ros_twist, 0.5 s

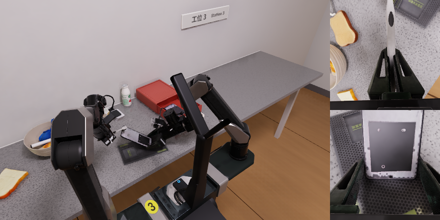R 278 -16 28, 49 70 -52, 82 -58 -1, 73. L 274 187 172, 43 -27 -86, -89 -28 -36, 10. Camera -393 373 800, 65 -47 -60, -59 -81 0

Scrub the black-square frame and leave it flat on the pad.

right_twist: {linear: {x: 0.001, y: 0.000, z: 0.002}, angular: {x: 0.00, y: 0.00, z: 0.00}}
right_gripper: {position: 0.033}
left_twist: {linear: {x: 0.004, y: 0.000, z: 0.001}, angular: {x: 0.00, y: -0.01, z: 0.00}}
left_gripper: {position: 0.000}
